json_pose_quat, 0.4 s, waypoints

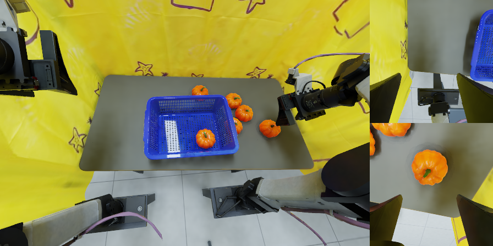R 252 -423 132, 29 5 -96, 21 -98 2, 87. L 276 275 317, 50 2 -86, 1 -100 -1, 87. Camera 59 7 564, 42 -8 -90, -9 -100 5
{"right": {"position": [0.252, -0.423, 0.132], "rotation": [0.009, -0.983, -0.108, -0.149], "gripper": 0.087}, "left": {"position": [0.276, 0.275, 0.317], "rotation": [0.008, -0.965, -0.004, -0.261], "gripper": 0.087}}

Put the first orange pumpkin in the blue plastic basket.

{"right": {"position": [0.255, -0.425, 0.105], "rotation": [0.025, -0.978, -0.129, -0.164]}, "left": {"rotation": [0.008, -0.965, -0.004, -0.262]}}
